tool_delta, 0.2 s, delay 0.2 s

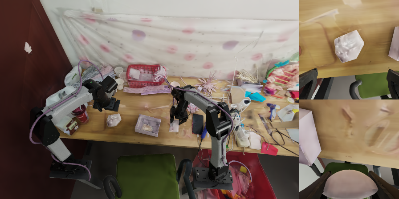R 179 901 447, -21 91 -35, 98 19 -10, 45. L -211 802 489, 8 98 18, 99 -5 -16, 89. Camera 997, 2 82 57, 100 -3 0

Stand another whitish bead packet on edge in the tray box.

R495389452520541429455 L500500500500500500501
